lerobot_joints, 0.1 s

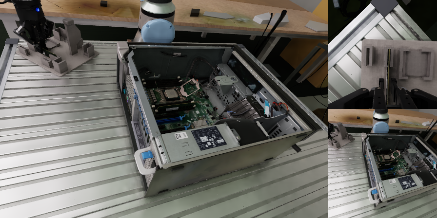R joints -12 -83 132 -139 -91 -148, 42 -431 37, 0 0 -100, -70 71 0, 16. Camera 747 -278 470, -58 36 -73, 32 93 20
{"j1.pos": -12.1, "j2.pos": -83.1, "j3.pos": 131.6, "j4.pos": -138.7, "j5.pos": -90.8, "j6.pos": -147.7, "grip.pos": 18}

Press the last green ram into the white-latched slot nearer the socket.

{"j1.pos": -11.9, "j2.pos": -82.6, "j3.pos": 131.9, "j4.pos": -139.4, "j5.pos": -91.2, "j6.pos": -147.5, "grip.pos": 0}
